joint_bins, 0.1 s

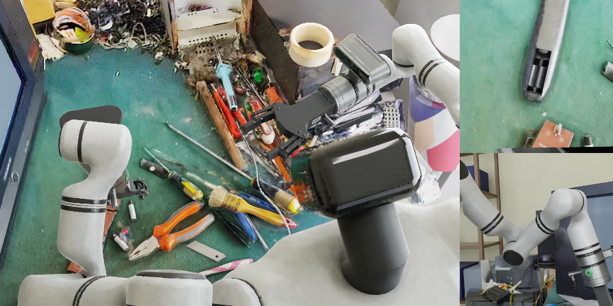R joints 46 98 -100 -33 -49 -100 72, 311 -5 226, -23 97 -7, 97 23 0, 61. L joints -31 -103 86 101 146 107 -196, 380 244 64, 29 -5 -96, -14 -99 1, 56. Camera -159 221 956, 53 -19 -83, -34 -94 0

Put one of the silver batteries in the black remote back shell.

128 128 128 128 128 128 128 255 130 126 129 135 129 133 123 231
